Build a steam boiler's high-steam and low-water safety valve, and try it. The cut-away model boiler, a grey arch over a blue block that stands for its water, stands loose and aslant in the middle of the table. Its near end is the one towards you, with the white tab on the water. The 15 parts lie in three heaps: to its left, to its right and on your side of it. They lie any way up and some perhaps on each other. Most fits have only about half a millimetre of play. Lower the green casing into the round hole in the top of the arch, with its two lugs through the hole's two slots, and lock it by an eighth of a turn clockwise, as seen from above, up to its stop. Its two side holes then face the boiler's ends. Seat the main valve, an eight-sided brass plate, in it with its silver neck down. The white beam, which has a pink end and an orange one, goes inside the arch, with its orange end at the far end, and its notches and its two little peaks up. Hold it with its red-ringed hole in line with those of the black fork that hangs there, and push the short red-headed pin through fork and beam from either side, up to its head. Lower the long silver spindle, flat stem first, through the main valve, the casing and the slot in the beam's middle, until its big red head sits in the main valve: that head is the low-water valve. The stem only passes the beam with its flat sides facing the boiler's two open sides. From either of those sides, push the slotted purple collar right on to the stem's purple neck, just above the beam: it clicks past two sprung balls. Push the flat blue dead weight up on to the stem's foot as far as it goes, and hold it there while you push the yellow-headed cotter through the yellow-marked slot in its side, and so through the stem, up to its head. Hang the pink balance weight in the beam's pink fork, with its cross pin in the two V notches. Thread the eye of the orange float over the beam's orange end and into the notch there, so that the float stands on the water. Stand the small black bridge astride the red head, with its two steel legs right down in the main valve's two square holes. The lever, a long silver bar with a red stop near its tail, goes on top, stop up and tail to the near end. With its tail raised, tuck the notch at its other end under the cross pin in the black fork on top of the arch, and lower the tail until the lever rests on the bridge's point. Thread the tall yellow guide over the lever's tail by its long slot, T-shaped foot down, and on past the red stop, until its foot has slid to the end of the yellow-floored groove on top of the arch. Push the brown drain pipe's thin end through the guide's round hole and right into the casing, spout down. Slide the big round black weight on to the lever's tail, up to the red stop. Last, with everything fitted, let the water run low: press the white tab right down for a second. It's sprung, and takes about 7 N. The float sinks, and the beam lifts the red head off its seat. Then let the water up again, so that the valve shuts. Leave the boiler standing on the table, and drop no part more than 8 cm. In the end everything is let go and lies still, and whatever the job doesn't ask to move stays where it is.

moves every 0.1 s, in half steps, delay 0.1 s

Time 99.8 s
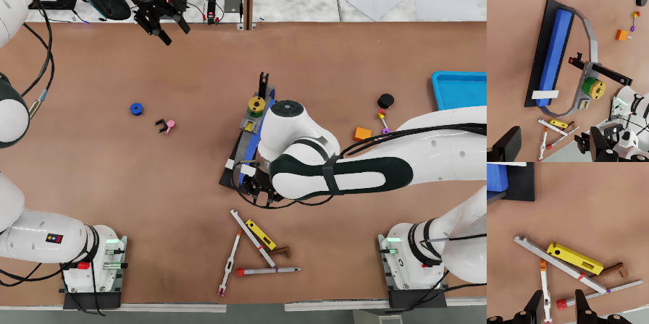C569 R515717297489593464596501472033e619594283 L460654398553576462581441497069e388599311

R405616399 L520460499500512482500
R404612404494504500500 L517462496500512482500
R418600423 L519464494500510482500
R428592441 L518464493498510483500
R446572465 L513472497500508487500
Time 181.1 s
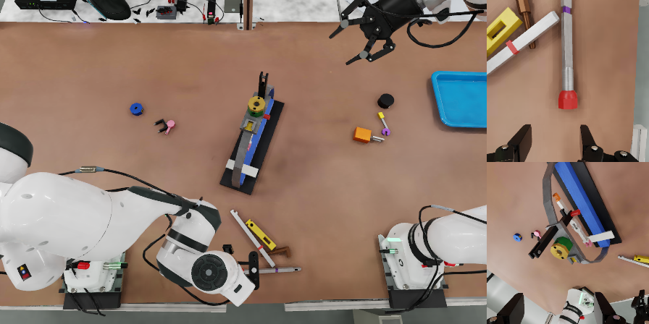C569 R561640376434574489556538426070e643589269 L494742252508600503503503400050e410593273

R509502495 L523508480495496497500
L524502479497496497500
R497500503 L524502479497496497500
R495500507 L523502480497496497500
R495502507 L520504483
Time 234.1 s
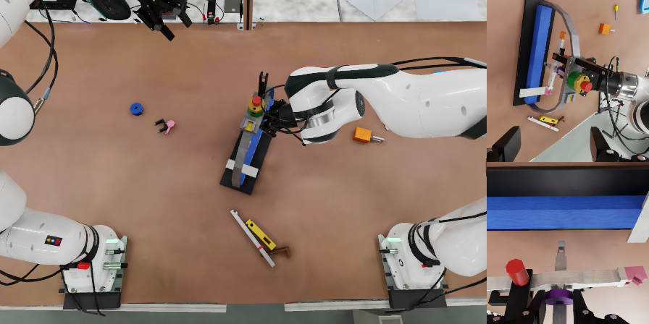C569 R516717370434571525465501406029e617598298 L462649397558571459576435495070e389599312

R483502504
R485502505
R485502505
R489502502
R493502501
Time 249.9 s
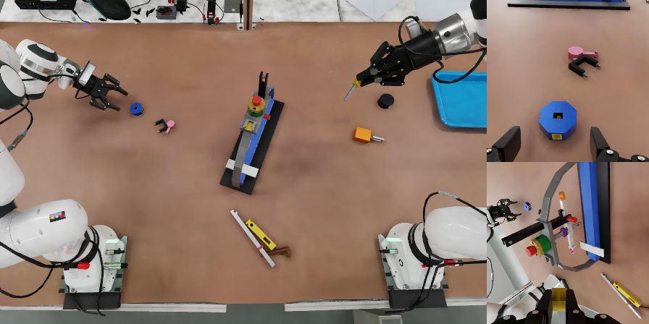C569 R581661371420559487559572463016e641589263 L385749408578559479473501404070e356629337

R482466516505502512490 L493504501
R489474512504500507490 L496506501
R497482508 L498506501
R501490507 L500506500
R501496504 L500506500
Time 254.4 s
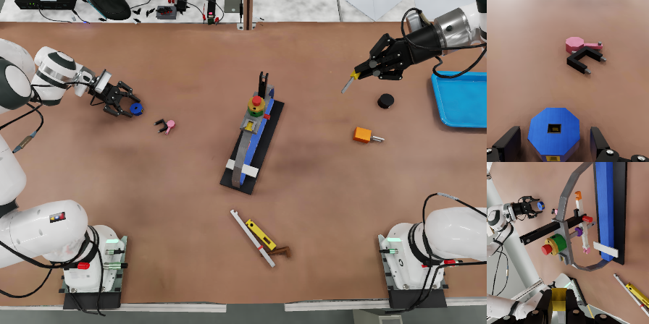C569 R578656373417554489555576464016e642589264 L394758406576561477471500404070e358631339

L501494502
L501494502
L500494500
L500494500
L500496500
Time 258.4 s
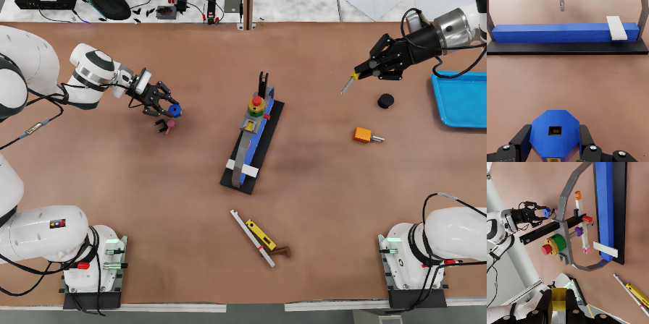C569 R578656373417555489555576464016e642589264 L442739392577560478469504405048e376610326

L661496457500502500490
L663500460497502500490
L663504462
L661510467494502500490
L647514474493500501490
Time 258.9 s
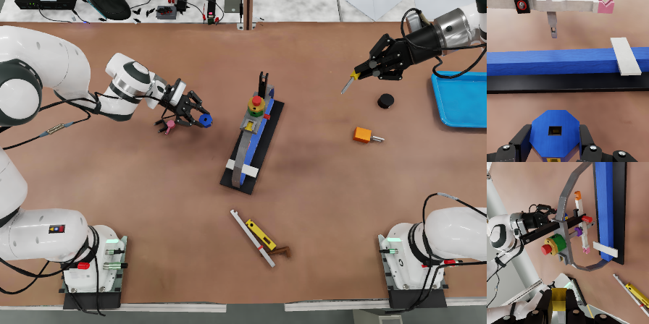C569 R578656373417555489555576464016e642589264 L471739381576561477467506406048e385610325

L639516483492500499490
L628510495492498497490
L622508503493496495490
L610504505495496494490
L603500506495494494490
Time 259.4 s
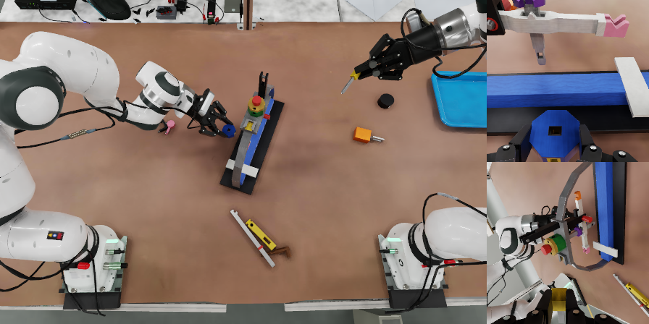C569 R578656373417555489555576464016e642589264 L492743373573563474464503407048e394613327

L587496509495494494490
L574492513495494494490
L555490518495494494490
L542490522495494494490
L534490524496494495490
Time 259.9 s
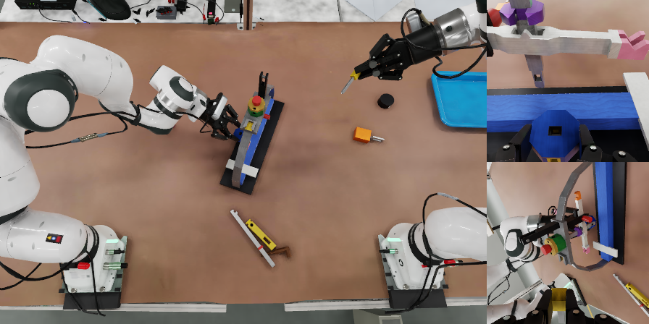C569 R578656373417555489555576464016e642589264 L501744370573563473464503407048e398616329

L531490524496494495490
L528490521496496495490
L520494514
L509498508
hold
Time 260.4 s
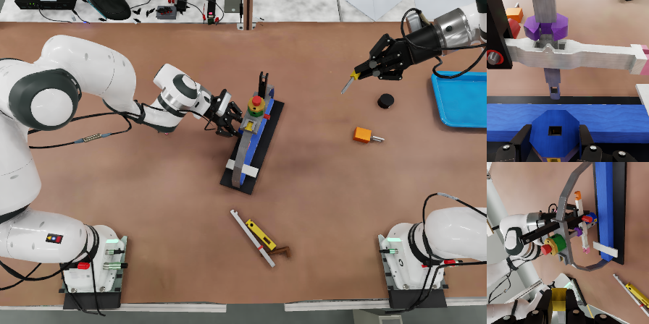C569 R578656373417555489555576464016e642589264 L505742373575561474467502406048e399618330

L494500500
L493498498
L493498495
L495498494
L495498494
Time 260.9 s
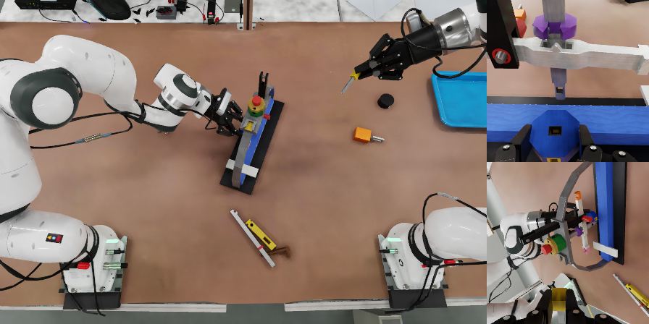C569 R578656373417555489555576464016e642589263 L506743374576560475467501405048e399618331

L495500494
L493500495
L493500495
L495498494
L496498495
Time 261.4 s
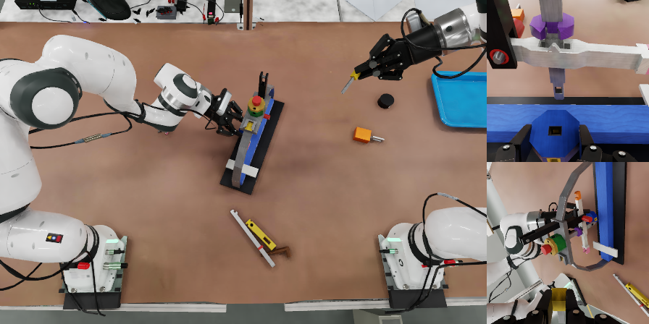C569 R578656373417555489555576464016e642589263 L506743374575560474466502406048e399618331

L496498495
L496498495
L496498495
L497496497
L497496497
L499496498
L499496498
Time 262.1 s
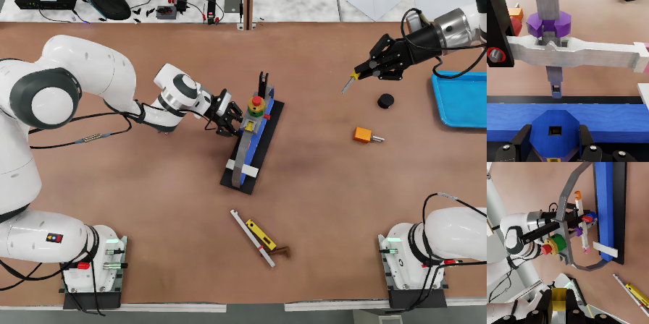C569 R578656372417555489555576464016e642589263 L505743373575561474466501406048e399618331

hold
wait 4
L509500498
L517500496
L526502493
L533502490
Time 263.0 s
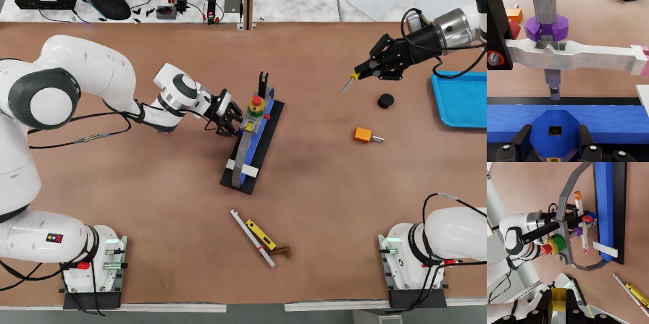C569 R578656372417555489555576464016e642589263 L505742373575561474466501406048e399618331

L538504491
L540508494
L543510497
L544512502
L539506509503494500490
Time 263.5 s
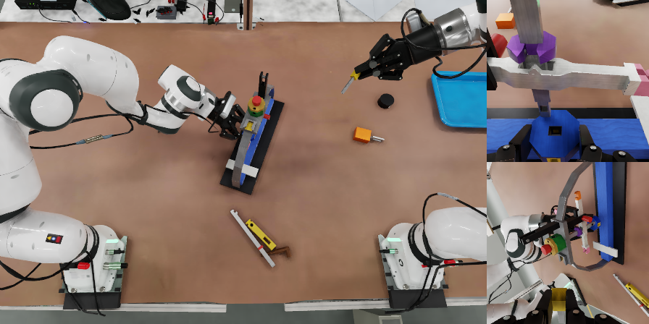C569 R578656372417555489555576464016e642589263 L509741369575560472464500407048e400618330

L533500514503494500490
L526502517504494499490
L524504519504494499490
L521504519504494499490
L523504517504494499490
L523504517504494499490
L523504517504494499490
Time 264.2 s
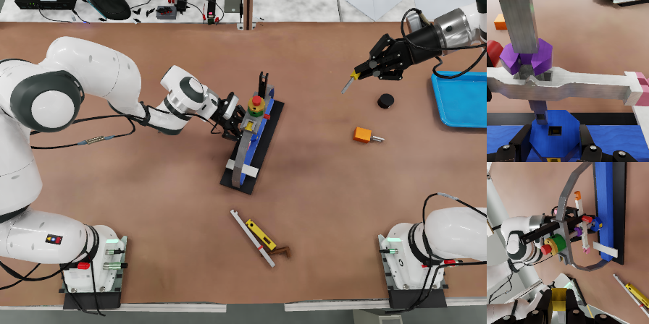C569 R578656373417555489555576464016e642589263 L511741368574561472465500406048e401618330

L522504516
L518504511
L514504507
L508504506
L501504504
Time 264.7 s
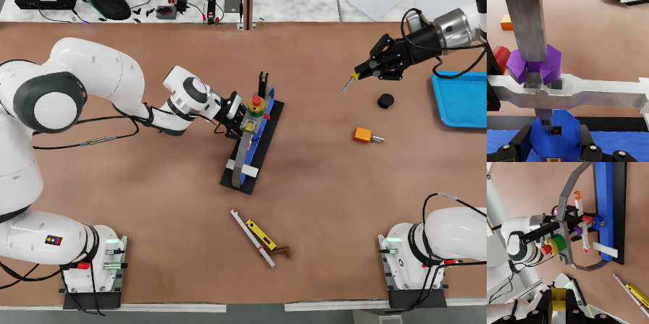C569 R578656373417555489555576464016e642589263 L514741370575561475467502406048e402618330

L498504504
L496504501
L494502500
L494502500
L496502498
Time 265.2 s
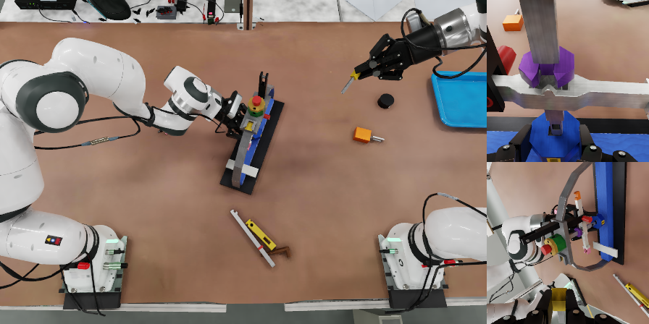C569 R578656373417555489555576464016e642589263 L514741371576561475467502405048e402619330

L496502498
L497500497
L497500497
L497500497
L497500497
L497500497
L497500497
L497500497
L497500497
L496494495
L496488495497502500490
L496488495
L496488495
L496488495
L496488495
L496488498
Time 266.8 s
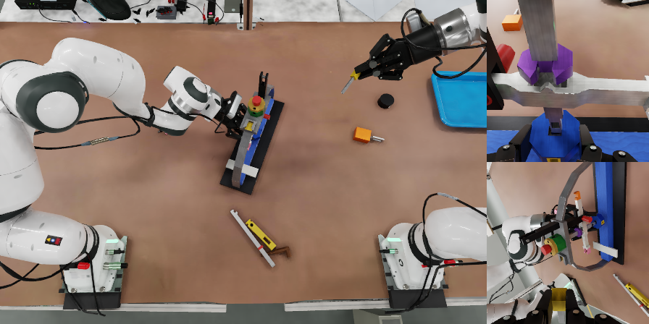C569 R578656373417555489555576464016e642589263 L514741370576560475467502406048e402619330

L496490498
L496492498
L496494498
L496498498
L495502497
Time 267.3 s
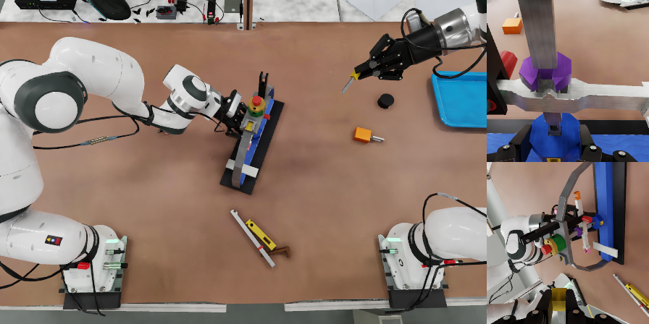C569 R578656373417555489555576464016e642589263 L514740371576560474467502406048e402618330

L496504495
L497504497
hold
hold
hold
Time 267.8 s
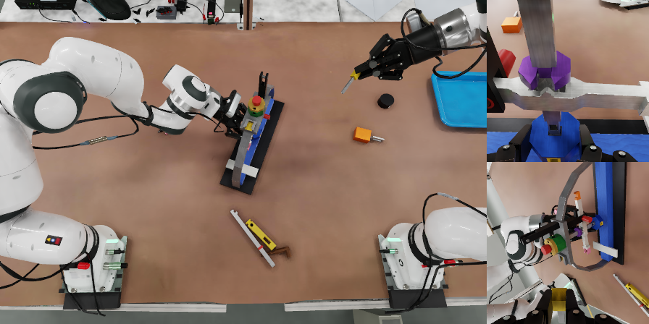C569 R578656373417555489555576464016e642589263 L514740370576560474467501406048e402618330

L500494500
L500488500
L500488500
L500484500
L499482498
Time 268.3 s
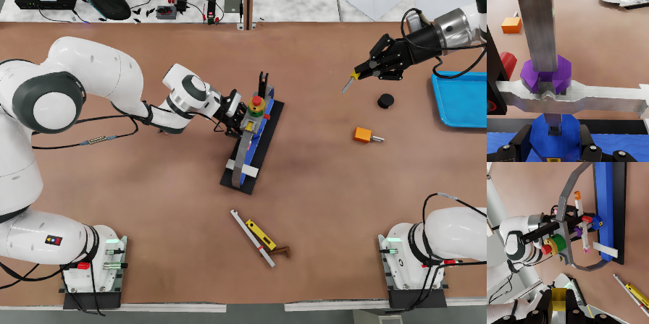C569 R578656373417555489555576464016e642589263 L514739370575560474467501406048e402617329

L499480498
L500478497
L500478497
L500478497
L500484497
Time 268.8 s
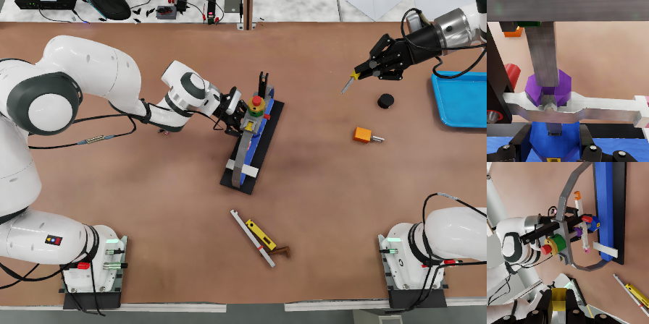C569 R578656373417555489555576464016e642589263 L513735370575560474467501406048e401616328

L500490497
L502496499
hold
hold
hold
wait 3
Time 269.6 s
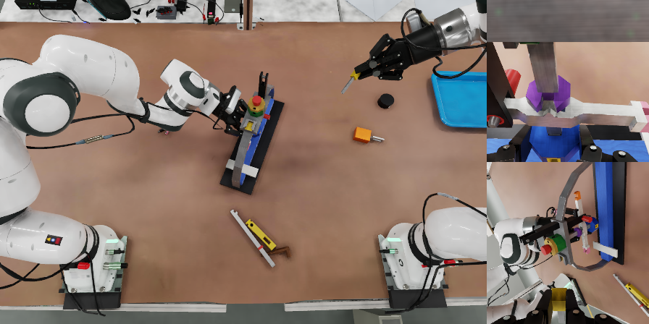C569 R578656373417555489555576464016e642589263 L513734370575561474466501406048e401614327

hold
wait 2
R502514496493502501490
R502528490487504500490
R506556479472508501490
R509578474457512503490
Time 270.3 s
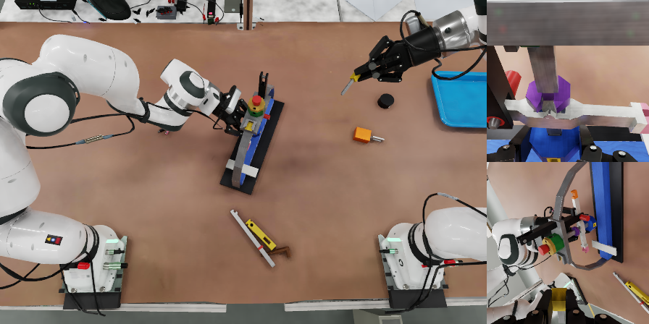C569 R578658371417555488555574460016e642589264 L513734370575560474466501406048e401614327

R512602468436518502490
R514616467420522503490
R508620469408522503490
R501618473402522503490
R489610481398522501490
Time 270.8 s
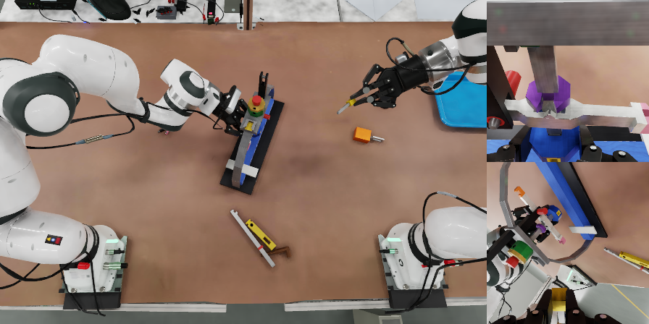C569 R581677363416550477549548427016e642589271 L513734370575560474466501406048e401614327

R480606489395522498490
R466598495395522495490
R454592502394520494490
R441584511394518491490
R429584516393518489490
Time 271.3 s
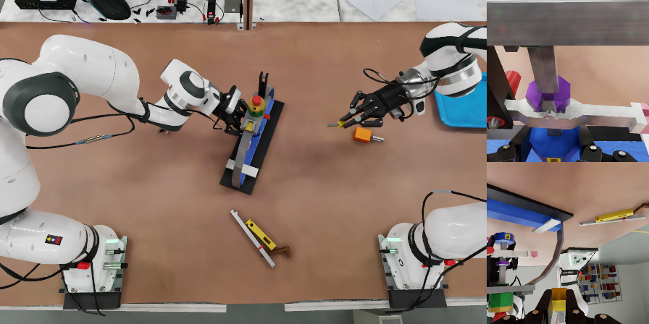C569 R579698357415537462536487408016e643592294 L513734370575560474466501406048e401614327

R419584520393516486490
R412584520395514485490
R406586523395512482490
R403586523396510481490
R399590524398508480490
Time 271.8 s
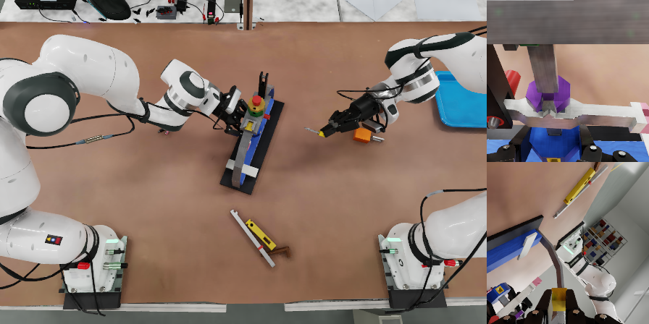C569 R567714356415521452519428433016e641604317 L513734370575560474466501406048e401614327

R397592525402506479490
R400590525412504481490
R403588525422504483490
R407572527438504490490
R409558529451504492490
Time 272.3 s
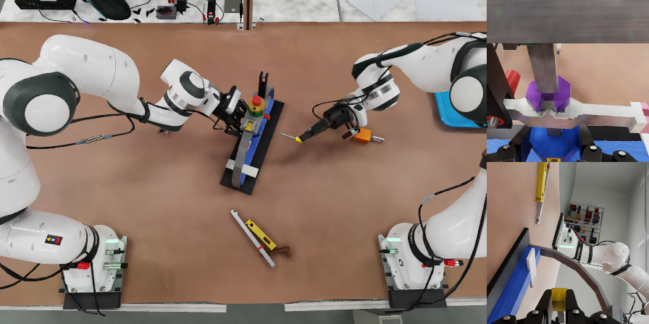C569 R551729357416508447502402482016e635620335 L513734370575560474466501406048e401615327

R424538528467502499490
R438522527480502501490
R459514522488502505490
R475510517493504504490
R484508512494504505490
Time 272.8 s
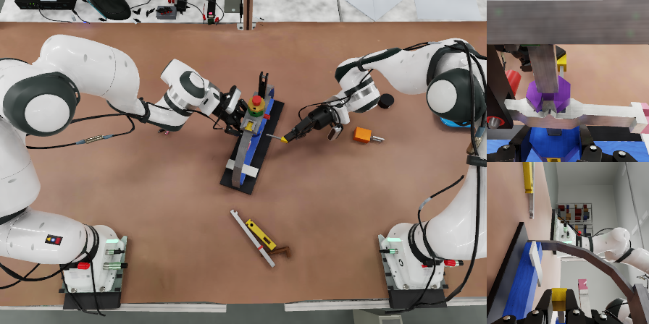C569 R541733360416504446498400497016e630630341 L513734370575560474466501406048e401615327

R485510507494504505490
R487510506494504505490
R487510506494504505490
R488512505494504505490
R491512502
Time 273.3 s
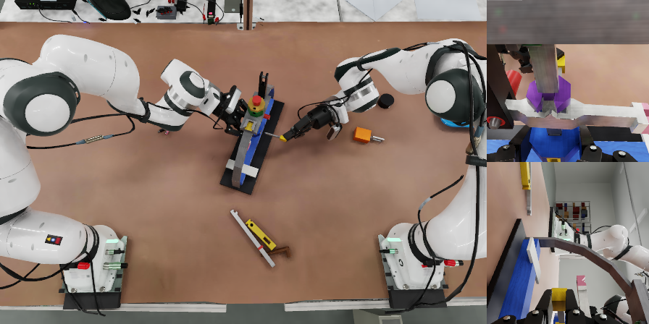C569 R540733361415502447499400498016e630631342 L514734370575560474466501406048e401615327

R496510501
R498506501
hold
R503496500
R503496500
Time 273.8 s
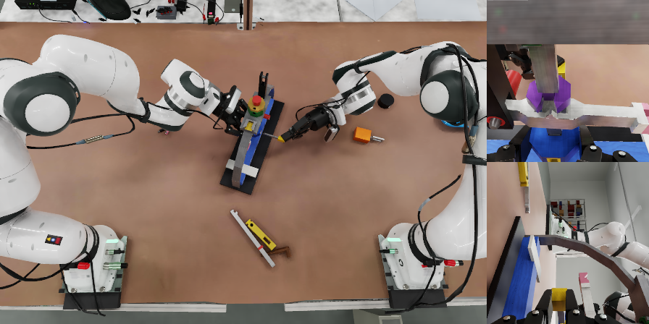C569 R538735362415499447500400501016e629634343 L514734370575560474466501406048e401615327

R503496497
R503496497
R503496497
R497494497
R493492498
R489490499
R486490502500500497490
R490492501
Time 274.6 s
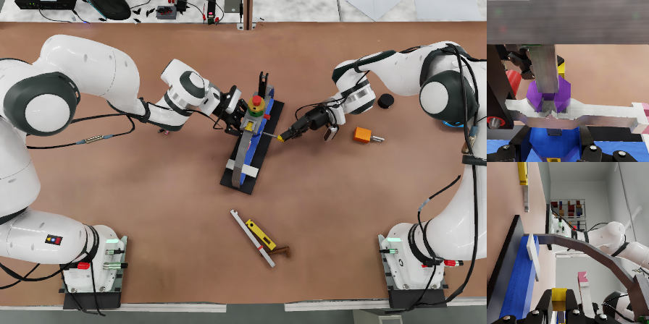C569 R538734362415499447501400500016e629634343 L514734370575560474466501406048e401615327

R493494501
R497498503
hold
hold
hold
R497500503
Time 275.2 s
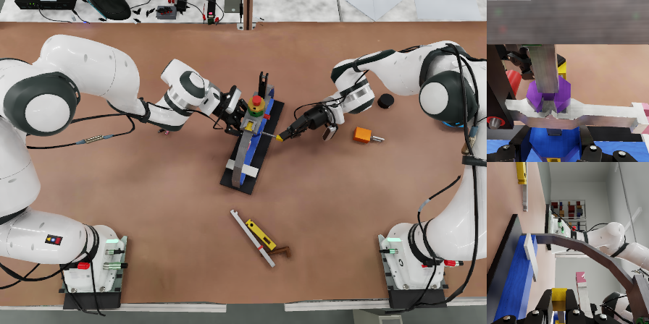C569 R537734362415500447501400500016e628633342 L514734370575560474466501406048e401615327

R497500500499504498490
R497500500
R497500497
R499500493
R499500493
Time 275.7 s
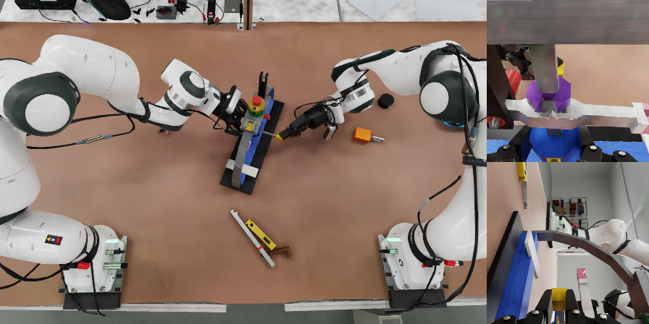C569 R536734363414500448499400500016e628633342 L514734370575560474466501406048e401615327

R499498496
hold
hold
hold
hold
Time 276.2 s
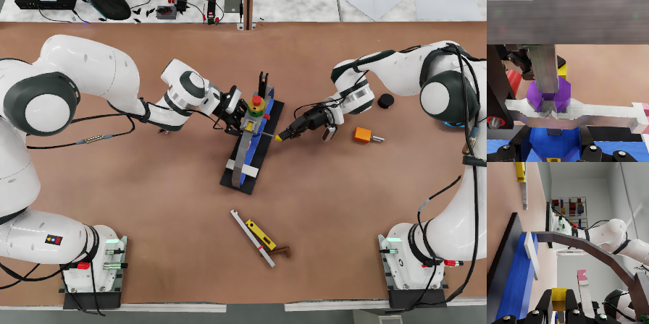C569 R536734362414500448499400501016e628633342 L514734370575560474466501406048e401615327

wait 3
R497500503
R491500505
R490502504
R493502504
R494502502
R497500503
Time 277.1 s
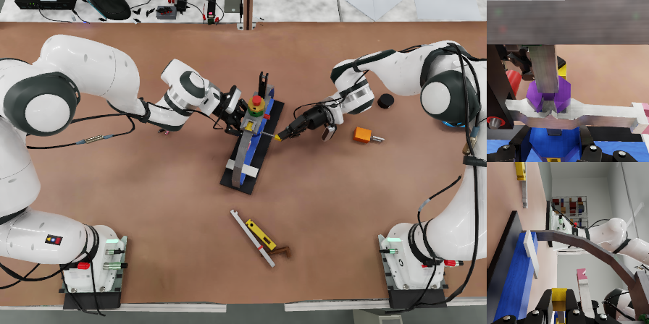C569 R535734362414500449499400501016e628632342 L514734370575560474466501406048e401615327

R497500503
R497500503
R497500503
R497500503
R493500504500502500490
R490502506
R482502507500504500490
R480500507500506500490
R481500506
R483502504 L497502497
R484502506 L497502497
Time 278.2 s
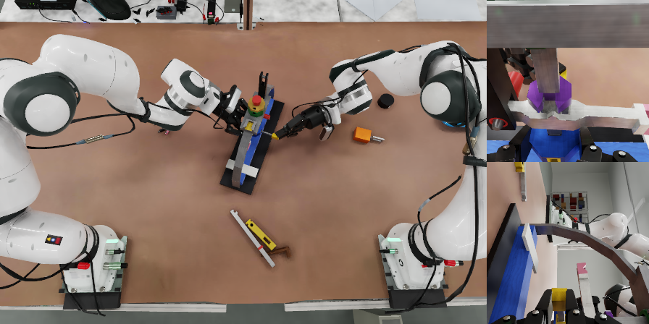C569 R533734363413501451499400500016e628632342 L514734371576560474467501406048e401615327

R485502505 L497502497
R482502507 L497502497
R478502508 L497502497
R480502507 L497502497
R477502510 L497502497
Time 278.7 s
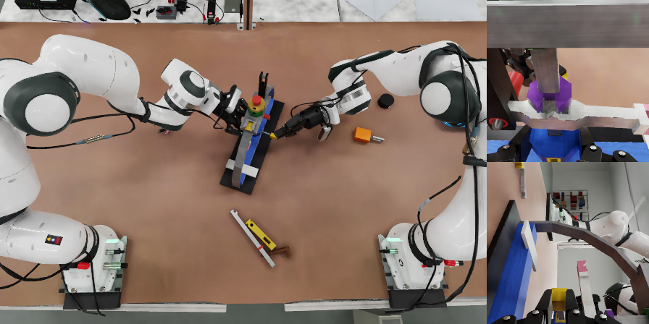C569 R532734364412501452499400500016e628632342 L514734371576560474467501406048e401615327

R471502512 L497502497
R471502512 L497502497
R466502513 L499500496
R462500514 L500500494
R461500516 L502498496
R458498518 L502498496
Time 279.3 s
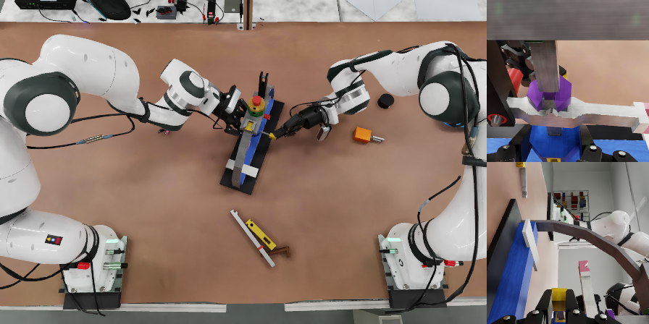C569 R531734364413501452499400500016e627633342 L513734371575560474467501406048e401615327

R453498519 L503498497
R453498519 L503498497
R452498521 L503498497
R500500500500500500490 L503498497
R500500500 L503498497
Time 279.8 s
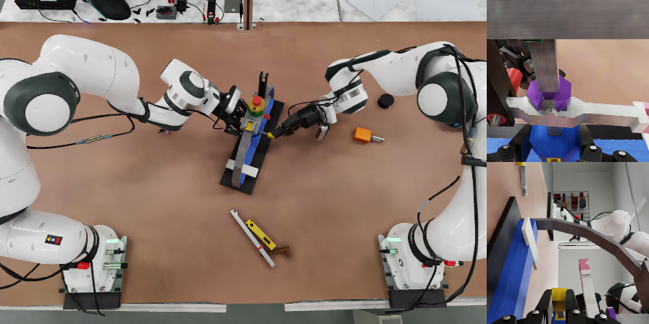C569 R529734364413502451499400500016e626633342 L513734370575560474466501406048e401615327

L503498497
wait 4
R498500504
R492500507500498503490
R492500507
R487502509
R481502511500500503490
R479502513
R476502515
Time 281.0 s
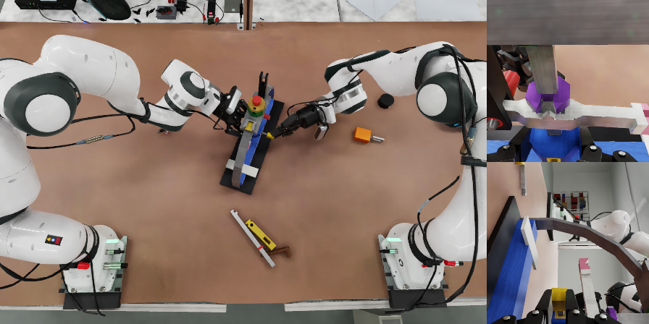C569 R529734364413501451499400500016e626634342 L514734370575560474466501406048e401615327

R472502516
R472502516
R468502517
R465502517
R463502516
